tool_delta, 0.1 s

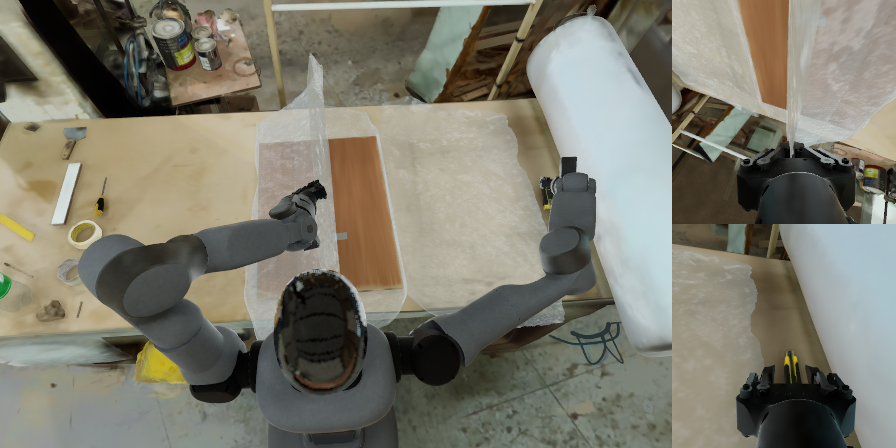R 755 1101 797, 30 72 63, 95 -26 -16, 46. L -54 890 637, 15 55 82, -93 36 -8, 6. Camera 1209, 0 87 49, 100 0 0

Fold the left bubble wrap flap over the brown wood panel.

R500500500500500500499 L523486517497500504494
